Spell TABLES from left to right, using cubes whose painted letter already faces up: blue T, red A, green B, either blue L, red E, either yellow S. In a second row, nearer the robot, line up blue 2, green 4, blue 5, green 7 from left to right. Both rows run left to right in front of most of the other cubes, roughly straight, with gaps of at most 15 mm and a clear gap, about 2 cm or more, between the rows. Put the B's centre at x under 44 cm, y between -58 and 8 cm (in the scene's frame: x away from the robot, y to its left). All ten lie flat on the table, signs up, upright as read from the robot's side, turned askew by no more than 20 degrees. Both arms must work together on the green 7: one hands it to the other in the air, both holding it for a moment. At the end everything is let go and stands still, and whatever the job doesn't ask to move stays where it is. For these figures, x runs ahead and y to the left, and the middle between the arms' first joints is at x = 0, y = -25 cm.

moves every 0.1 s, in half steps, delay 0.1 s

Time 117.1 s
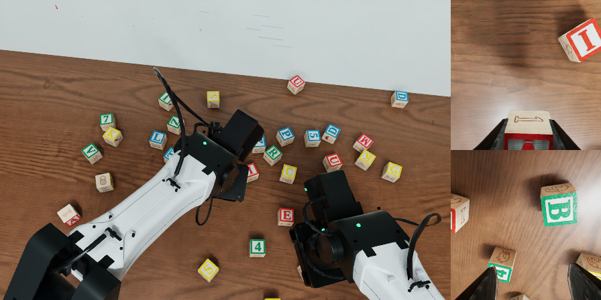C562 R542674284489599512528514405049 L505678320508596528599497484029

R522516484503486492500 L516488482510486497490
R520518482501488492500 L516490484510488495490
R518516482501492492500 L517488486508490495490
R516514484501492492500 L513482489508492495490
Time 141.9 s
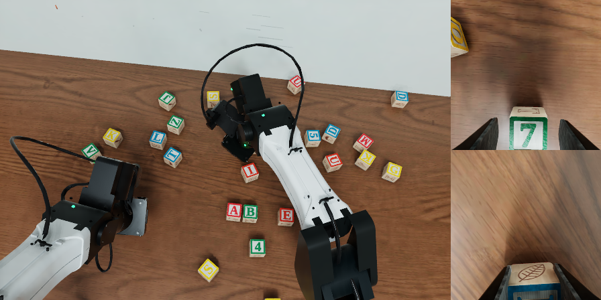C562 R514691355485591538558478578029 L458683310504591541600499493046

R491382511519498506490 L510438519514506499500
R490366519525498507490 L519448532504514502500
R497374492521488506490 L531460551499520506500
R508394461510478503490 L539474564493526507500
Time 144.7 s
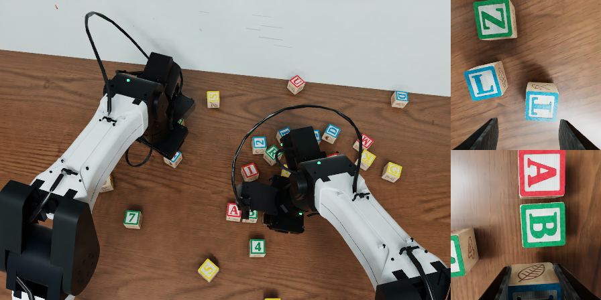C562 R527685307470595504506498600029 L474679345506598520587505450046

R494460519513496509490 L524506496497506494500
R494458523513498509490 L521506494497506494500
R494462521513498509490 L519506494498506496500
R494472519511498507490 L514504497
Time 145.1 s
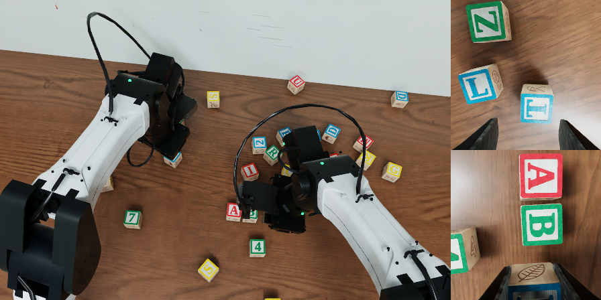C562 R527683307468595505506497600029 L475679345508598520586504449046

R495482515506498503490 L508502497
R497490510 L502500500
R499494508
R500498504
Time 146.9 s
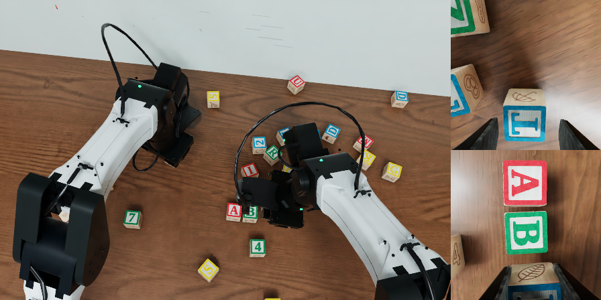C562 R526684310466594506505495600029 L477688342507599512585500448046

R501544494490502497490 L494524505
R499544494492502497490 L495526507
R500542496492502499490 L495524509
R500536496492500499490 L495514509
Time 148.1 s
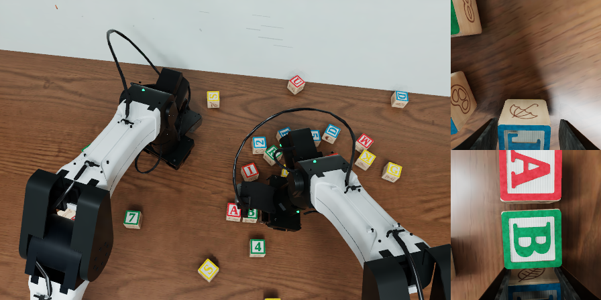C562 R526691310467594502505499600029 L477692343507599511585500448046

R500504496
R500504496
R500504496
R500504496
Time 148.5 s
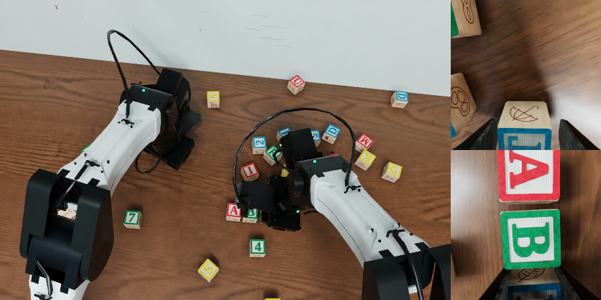C562 R526691310467594502505499600029 L477692343507599511585500448046

R500504496
R502504496
R502504496
R502504496
R502504496
R502502496
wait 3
R500498498500498500517 L498500500502500500473
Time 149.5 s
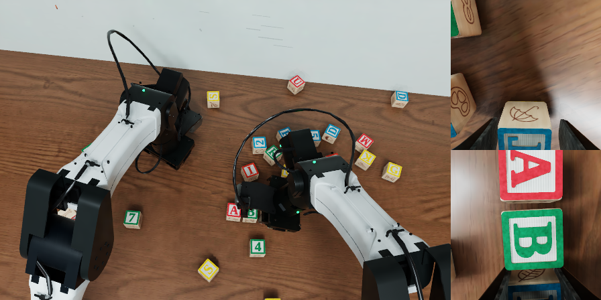C562 R526691310467594502506500600029 L477692343507599511585500448046

R500496498500498500517 L498500500502500500473
R500472502506500501511 L498500496500500500486
R498448504510500501500 L497500492498500500490
R499420506516498502500 L497478494502500500490
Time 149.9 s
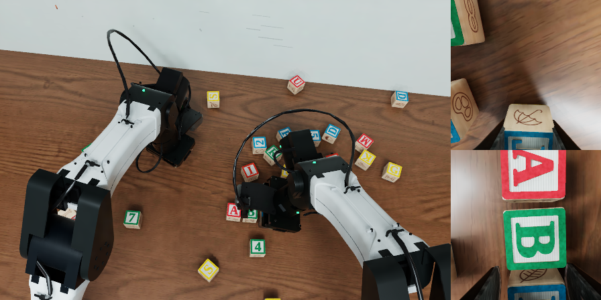C562 R526692309467594502506500600045 L477692344508599513585500448029

R497390510524498504500 L498456498506500497490
R497382514529500505500 L498432498510500497490
R497390510527500505500 L500408502514500495490
R505424512514516501500 L500398502517500494490
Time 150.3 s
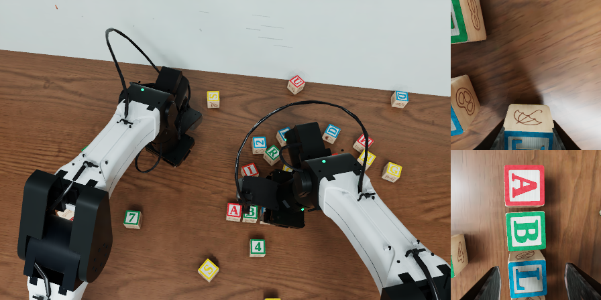C562 R526680310465593510506492600045 L477689344508599514585501448029

R512450515502532498500 L498402504517500494490
R521462528498546496500 L501424494512510499490
R526460542500554496500 L505444487506520501490
R532458561502558498500 L512460477502534504490
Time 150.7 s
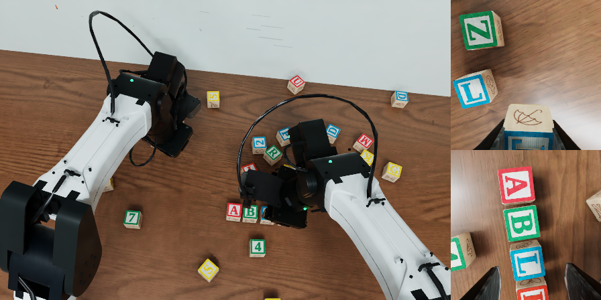C562 R527677311468594512519494598045 L477678344510597520585503447029

R542460572502562498500 L523464473504544504490
R555470583500562498500 L535460464506550503490
R561480588498564498500 L545460453504552502490
R547482568502546498500 L544466459504542500490
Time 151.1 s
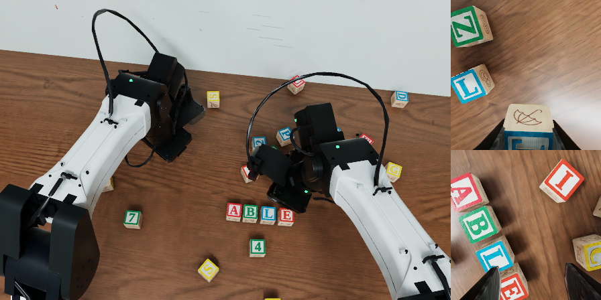C562 R532674319473595518545495589045 L478677341510598518575505434029

R547480568504544498500 L546472455502540500490
R550478573504544500500 L547476447502540500490
R548476573506540499500 L545476449502536500490
R556482575504542500500 L555474446504540498490
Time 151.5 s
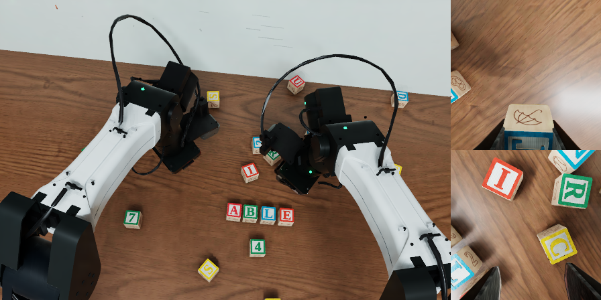C562 R538674329478595522563497578045 L483676334510598515561505421029

R558482576504544500500 L559474444504542496490
R552480571506540499500 L551476449504536496490
R556484573506546499500 L557480444504540496490
R556486573506548499500 L556484442506542495490
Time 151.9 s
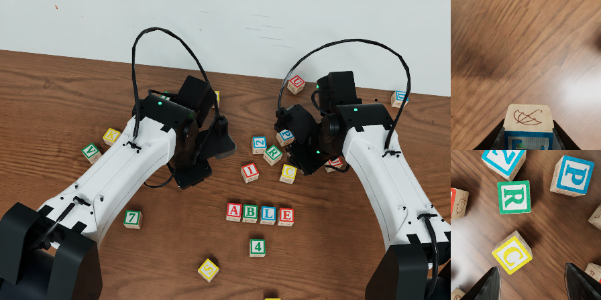C562 R545675338482595525577498564045 L490675326512599512547505412029

R547486562508540499500 L549484451504536496490
R546492552506542501500 L546488455504536496490
R543490548508540501500 L540492462504536496490
R539490548508540501500 L538494460504536496490
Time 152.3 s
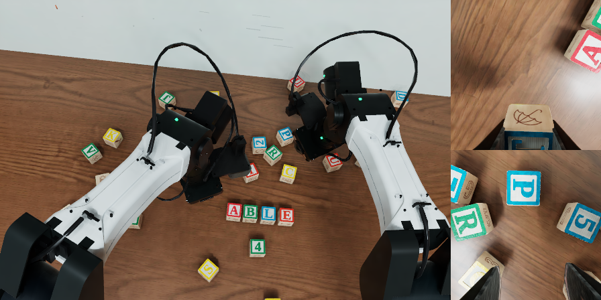C562 R550677346486595528588499548045 L496677319513599510532506405029

R539492542508540501500 L537494464503536494490
R534492539508540501500 L531492471503534494490
R532490533510536499500 L526490477503532494490
R530488533512534499500 L524490479503530494490
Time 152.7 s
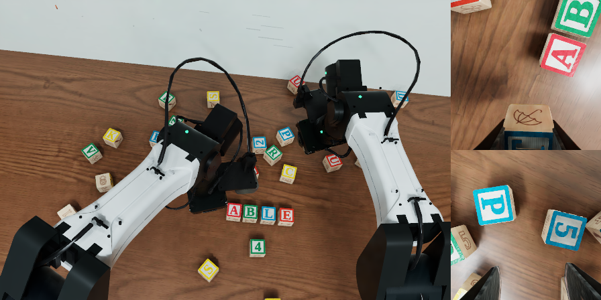C562 R553679350489595530595501533045 L499679315514599508518506402029

R525484526510524499500 L522488482503524494490
R524492520506528499500 L522490484503526494490
R524498518508532501500 L521492486503530494490
R524502520508536501500 L520496484501534494490
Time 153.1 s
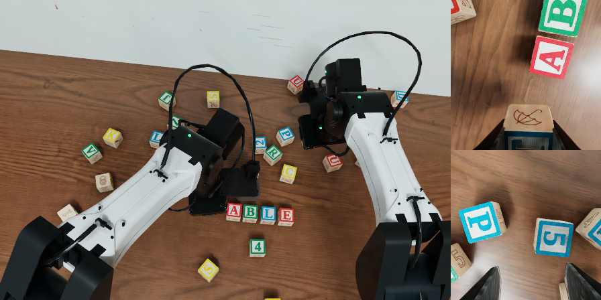C562 R554679353492593535598501521045 L500681314514599507508506401029

R521504510504532500500 L518496484501530494490
R519498506504522498500 L519494486501522494490
R515496505504514498500 L517494486499516494490
R512494503502508498500 L517492486499512494490
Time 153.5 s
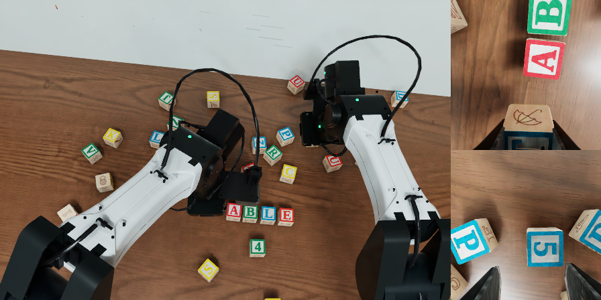C562 R555681354495593537600502509045 L500681313515599506498507400029

R511486505504506496500 L517492488499510494490
R511484507504504496500 L515492488499508494490
R509484505504504496500 L513492491499506494490
R507484505 L509492493
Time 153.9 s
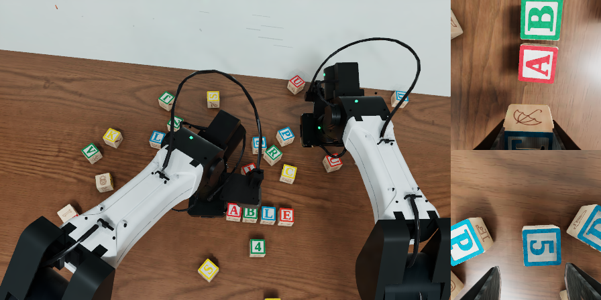C562 R556682354496593536600501507045 L502681312517598505495506400029

R505486506 L506490497
R503486506 L502490500
R501486506 L500494502
R501486506
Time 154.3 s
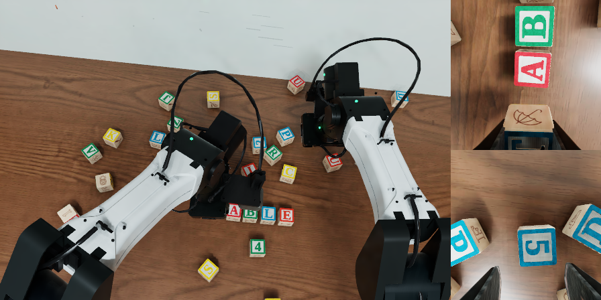C562 R557681354498593537600500506045 L503680312519598505494506400029

R500488504
R500494502
R500494500
R500494502
R500494500
R500496502
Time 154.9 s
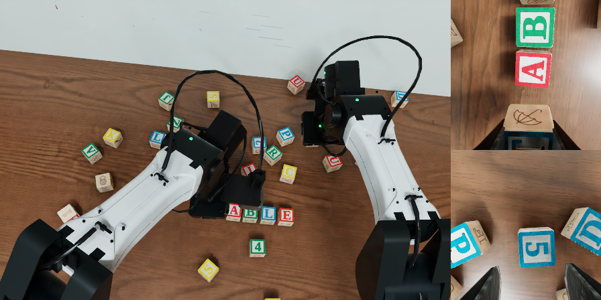C562 R557680354498593537600500506045 L503680312519598505494506400029

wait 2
R504516500498500500500 L500520498496500504490
R508530499496500500500 L500536496494500505490
R510536497 L500540496493500507490
R510546497492500501500 L497552494491500507490
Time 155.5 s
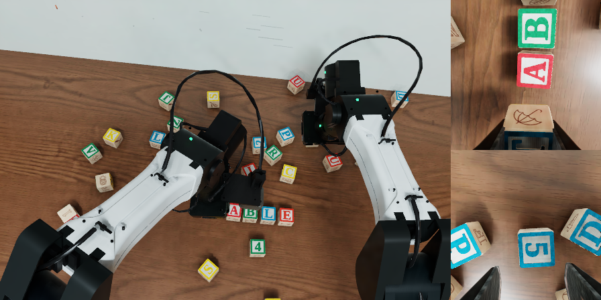C562 R557680355498592538600500505045 L503680312519598506494507400029

R507556491488500501500 L497558492489500509490
R503564488486498499500 L497560492489500509490
R501564490488498499500 L497556492489500509490
R501558490488498501500 L497548494491500507490
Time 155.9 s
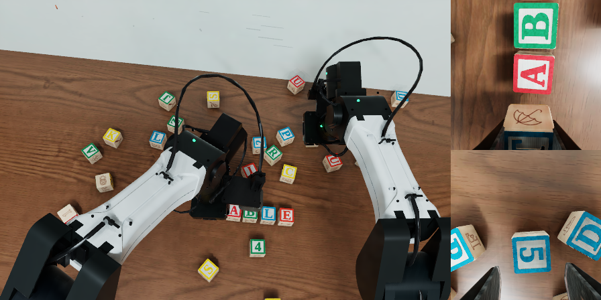C562 R558682355498593537600500505045 L503684312518598504494505400029

R501554494490498501500 L499546494493500507490
R500556498492498501500 L499546494493500507490
R500558500494498501500 L497548492491500507490
R500554502 L495548490491500507490
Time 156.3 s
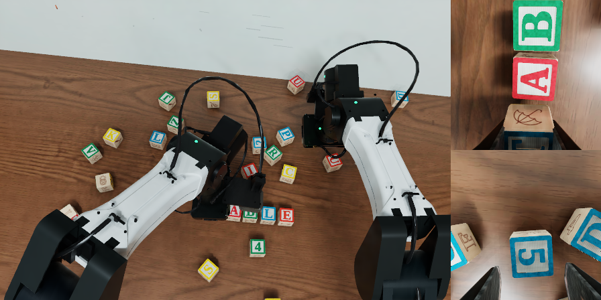C562 R558685355498593536600500505045 L503686312517598503494504400029

R500550496494498501500 L497542492491500507490
R499550492490498501500 L497536492493500507490
R501550490490498501500 L497534492493500507490
R501550488490498501500 L497532494492500505490
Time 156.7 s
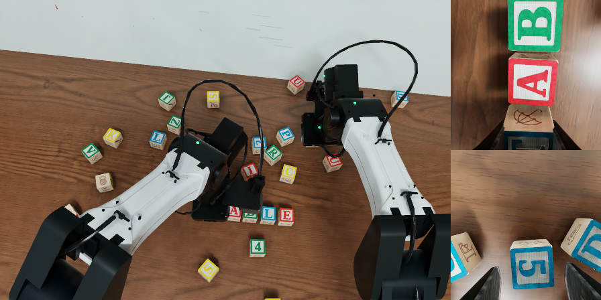C562 R558685357498592538600500505045 L503688312517599502494503400029

R499546490490498501500 L497532494492500505490
R501544490490498501500 L497526494494500505490
R501540490492498501500 L500510498
R501524494
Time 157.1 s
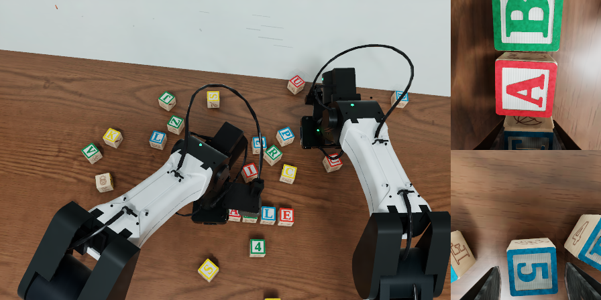C562 R558689356498593536600500505045 L502692311515599499493500400029

R502508496
R500506496
R500506496
R498506496
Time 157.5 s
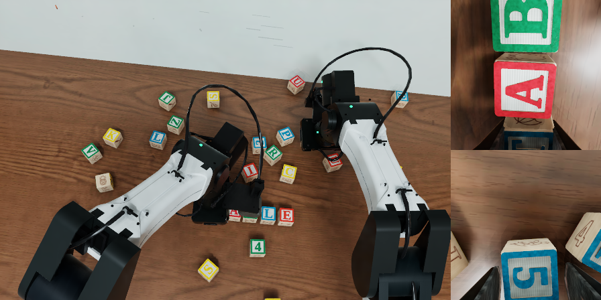C562 R558690356498594535600500505045 L502692311515599499493500400029

R498504496
L502498504
L502498504
L502498504
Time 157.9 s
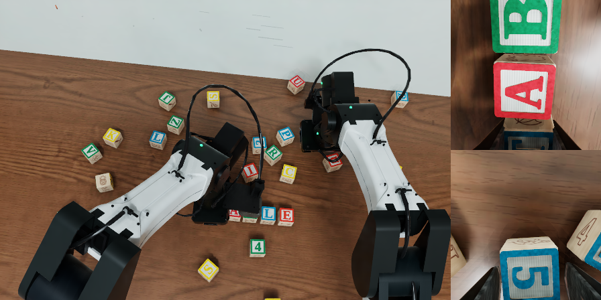C562 R558691355498594534600500505045 L503692311515599499493500400029

hold
hold
hold
R500498500500500500475 L500500502502500500520
R500498500500500500475 L498500502500500500520
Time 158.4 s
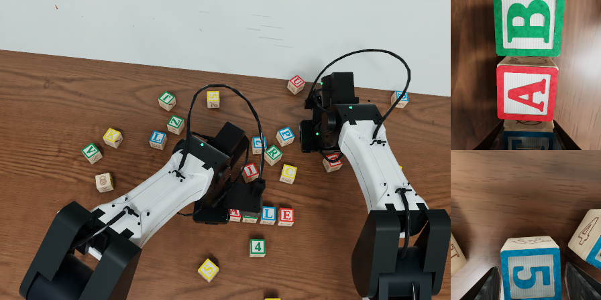C562 R558691355498594534600500505038 L503692311515599499493500400032

R500498500500500500488 L498500498500500500513
R500498500500500500491
R500498500500500500491
R500498500500500500491
L498488500502500500500
L500474500504500498500
R500474504504500500490 L500462502506500495500
R499450508510500499490 L503450506510500495500
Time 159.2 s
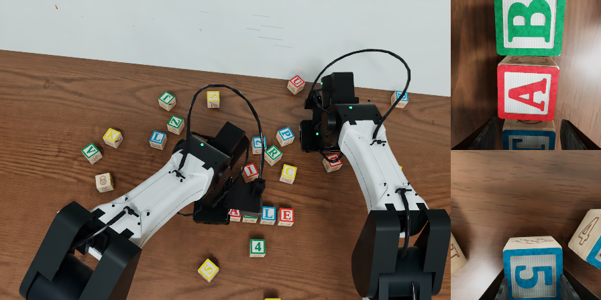C562 R558691355498594534600500505029 L503692311515599499493500400048

R499422508514500499490 L503434506511500493500
R499396508518500500490 L505422508515500490500
R499378508520500500490 L505420508515500490500
R499372508522500500490 L503424506515500490500
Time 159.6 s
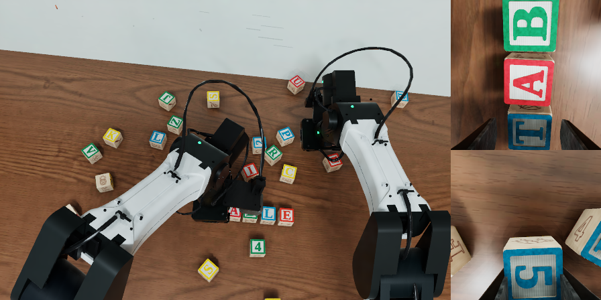C562 R558689355498594535600500505029 L503688311516599501493502400048

R496398498514486497490 L502432504513500491500
R492424485507472493490 L500436502511500493500
R487442475503458492490 L492442499509500491500
R485446467503452492490 L484444500509500489500
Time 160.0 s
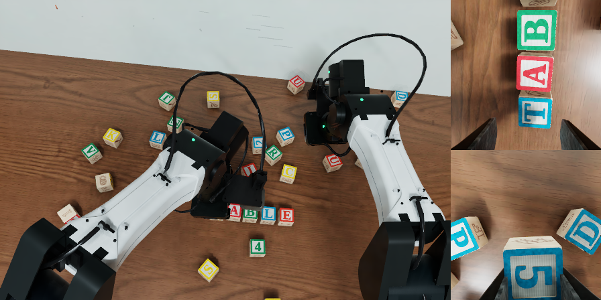C562 R557679354496593537599499513029 L503680312519598506493507400048

R479446454503448492490 L461450496506500483500
R474446444503446492490 L441460492504500478500
R469448433505448493490 L431470493501500474500
R463450429505448493490 L436474488499502474500
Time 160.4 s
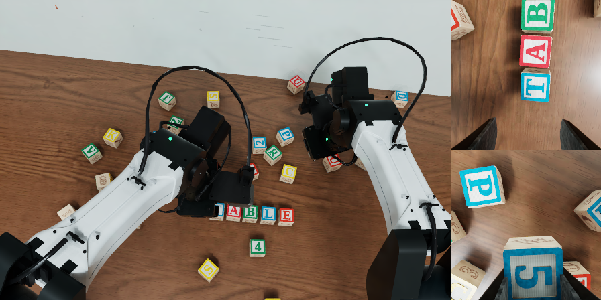C562 R555678345491595531593497536029 L497675312524597509496510401048

R467452449508460497490 L462476486500506478500
R465456449510462497490 L469478487500508478500
R458462440510460499490 L467480487502508476500
R455464434506462499490 L461482488502506478500
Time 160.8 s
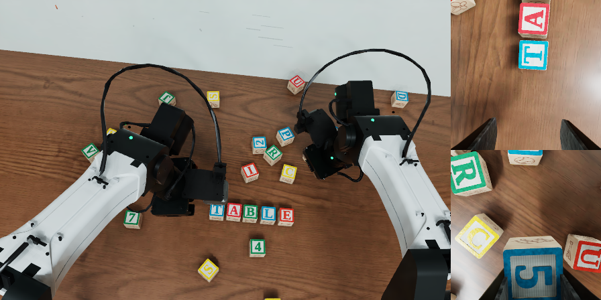C562 R553677334488595527585496553029 L489674311532595507497508400048

R451460435508460499490 L461480488502504478500
R453460432510460499490 L463478488504506476500
R455464430510460499490 L463480488504506476500
R454466428510460501490 L461482488504506476500
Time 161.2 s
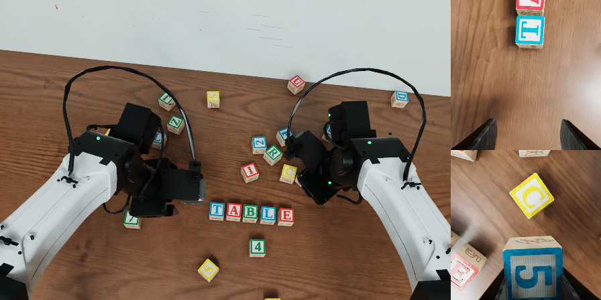C562 R548676321484596523573496568029 L481674311539592506498507400048

R454470426510458501490 L461482488504506476500
R457472434508462501490 L465482488504506478500
R455478434508458503490 L460484486504506476500
R455484430508454503490 L456486482503506474500
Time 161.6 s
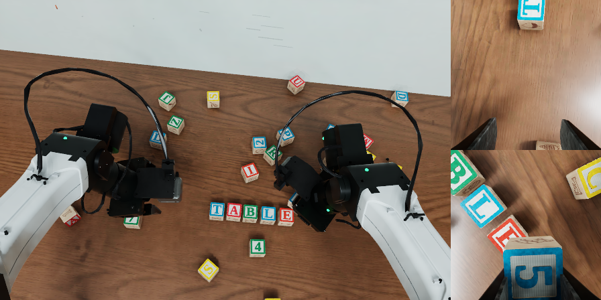C562 R543675309480596520560496580029 L473674311546588506499507400048

R462484444508462503490 L466486483504506476500
R463488452511460505490 L464488482504506476500
R465492451513456505490 L460492480501508474500
R470492461509464505490 L468494481502506478500
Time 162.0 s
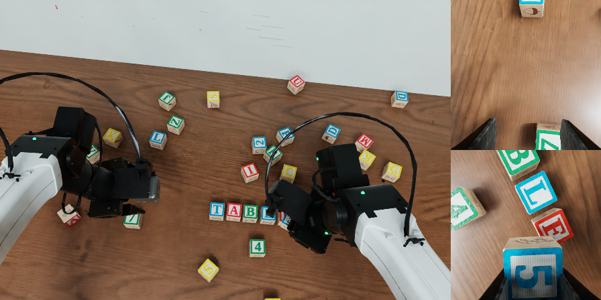C562 R539676300476596517544495590029 L465674311554584506499507400048

R471492469509462505490 L474508485502506478500
R474494479511464507490 L482520484500506478500
R475498476511464507490 L480528480496504476500
R478490484509472505490 L486520481496504480500
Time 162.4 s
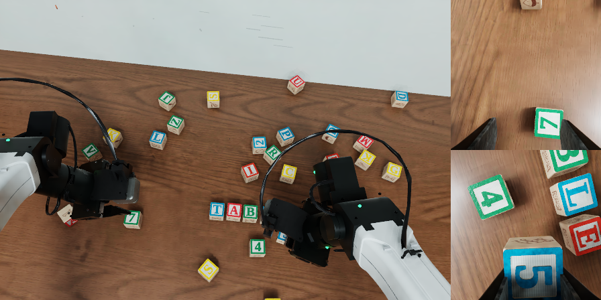C562 R537679294472595513528495596029 L459674310560580507499509400048

R481488490511476505490 L492516483498504482500
R481488494511478505490 L494512484498504484500
R483490492509478505490 L492516483496502484500
R483490494509480505490 L492516483496500484500
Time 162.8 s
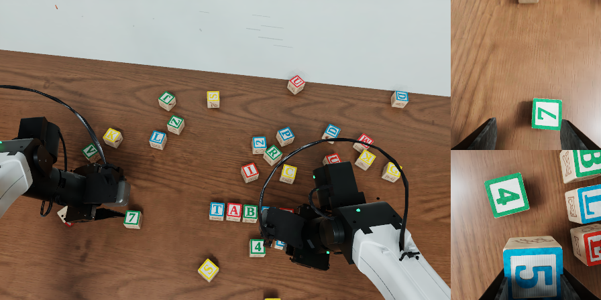C562 R536680293470595512518494598029 L456677310564577505498509400048

R483492494507480505490 L492514485496500484500
R485494493507482505490 L492514485496500484500
R487494495507482505490 L494514484496500484500
R487494495505486506490 L499508486499500486500
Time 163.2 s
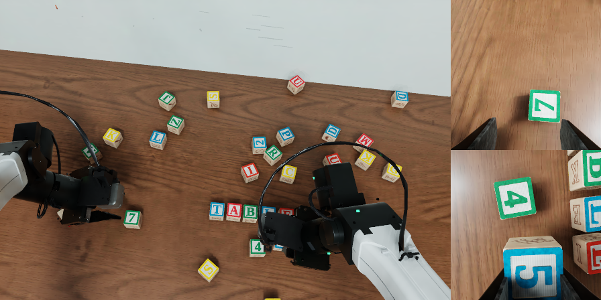C562 R535680292468594511510492599029 L454679309566575505498508400048

R487494495502490504490 L503502486499500488500
R487494495502494504490 L505502485497500490500
R490494497 L505502485497500490500
R490494497 L505502485495498490500
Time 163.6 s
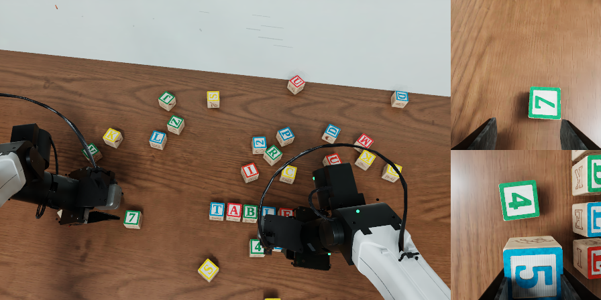C562 R535680292467594511506491599029 L453680309567574505497509400048

R492496497 L505502487495498490500
R496496498 L503502490497498492500
R496496498 L503502494497500494500
R496494500 L502500496
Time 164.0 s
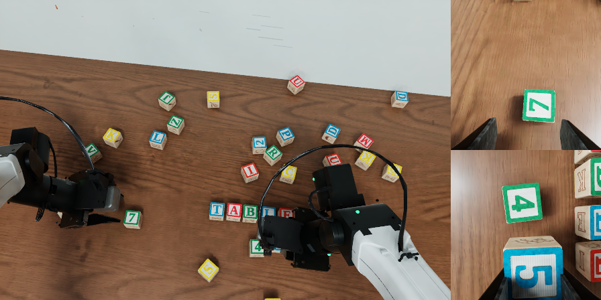C562 R534680292466593510506491599029 L454680308570572504498507400048

R498494500
R498494500
R498494500
R500498500
